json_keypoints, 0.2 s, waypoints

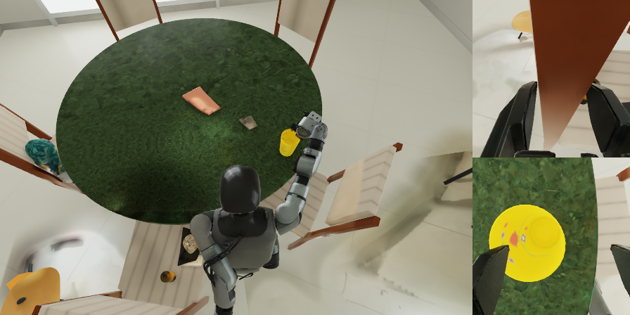R 398 -256 178, 37 -14 -92, -64 -76 -14, 81. L -310 235 42, 13 88 -45, 99 -12 7, 39. Camera -175 7 1029, 48 3 -88, 1 -100 -2
{"right": {"points": [353.5, -239.0, 288.1, 430.5, -217.8, 185.3, 366.4, -294.2, 171.0]}, "left": {"points": [-326.5, 128.4, 96.1, -281.0, 231.1, 44.5, -339.9, 237.9, 40.4]}}

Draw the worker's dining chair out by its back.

{"right": {"points": [353.6, -238.8, 288.1, 430.8, -217.3, 185.4, 366.1, -294.5, 170.9]}, "left": {"points": [-326.9, 108.1, 99.4, -306.0, 213.1, 44.3, -325.9, 214.5, 43.0]}}
